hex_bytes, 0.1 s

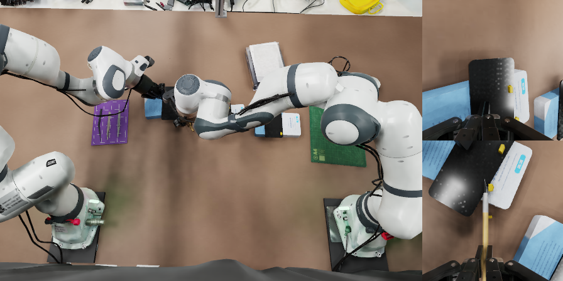R -89 1064 493, -6 99 10, 86 0 51, 7. L -198 1073 616, 54 84 -1, 84 -54 -1, 1. Camera 1118, 0 93 36, 100 0 0

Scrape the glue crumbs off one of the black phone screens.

8078007EE7FD802823FFE800800800800800800FF6
